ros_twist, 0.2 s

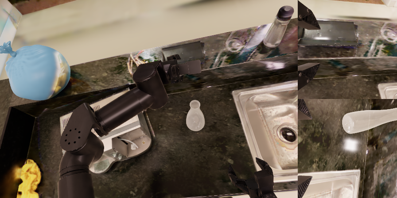R 263 -237 121, 80 10 -59, 14 -99 3, 103. L 670 -45 298, 57 -28 -77, -80 2 -60, 70. Camera 148 -28 1048, 45 16 -88, -8 -97 -22

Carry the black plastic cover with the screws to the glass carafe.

finished: true
